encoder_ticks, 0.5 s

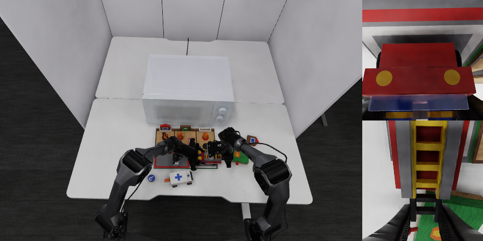R joints 25 109 -72 -12 61 -60, 322 -195 66, -1 -17 -98, 100 3 -2, 30. L joints -38 127 -75 -72 37 -68, 318 -75 45, 2 -71 -71, 100 2 0, 62. Camera -93 47 1073, 52 -1 -85, 2 -100 2
2331,3289,1232,1913,2737,1367,30,1620,3493,1189,1228,2466,1274,62

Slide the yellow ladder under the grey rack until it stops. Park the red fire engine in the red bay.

2318,3285,1241,1926,2722,1344,18,1616,3493,1188,1227,2459,1268,50
